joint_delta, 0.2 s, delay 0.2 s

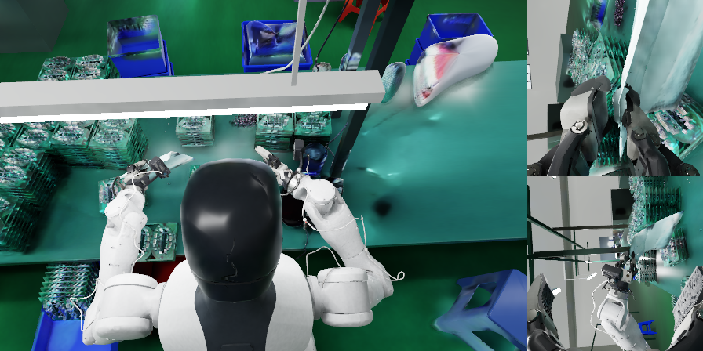R joints -69 -56 75 -129 43 40 10, 448 -60 361, 68 73 -9, -6 -7 -100, 120. L joints 86 -61 -97 -128 108 -38 -43, 495 345 282, 93 5 -35, -31 -39 -87, 7. Camera -111 -48 1216, 50 -3 -87, -5 -100 0

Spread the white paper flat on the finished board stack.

R504516493499519491487501 L469647530616630536565493
